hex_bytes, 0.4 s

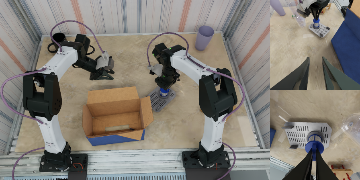R 139 848 497, 1 100 -1, 73 0 68, 8. L -114 780 523, 76 64 -5, -7 0 -100, 29. Camera 936, -1 87 50, 100 1 0

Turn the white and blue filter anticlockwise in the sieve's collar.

9C37C37FA7FB812A94FFF800800800800800800AC6
